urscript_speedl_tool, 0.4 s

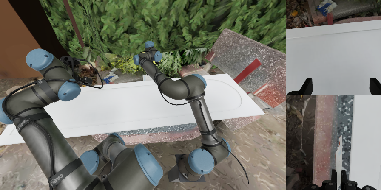R 46 747 923, 0 100 -1, 12 -1 -99, 9. L -363 481 498, -2 86 51, 100 1 3, 87. Camera 911, 0 76 65, 100 1 0

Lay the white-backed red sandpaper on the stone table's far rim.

speedl(in_tool([0.001, -0.025, 0.148, 0.00, 0.00, 0.00]), a=5) # right
rq_move(255) # right
speedl(in_tool([0.000, 0.000, 0.000, 0.00, 0.00, 0.00]), a=5) # left
rq_move(1) # left
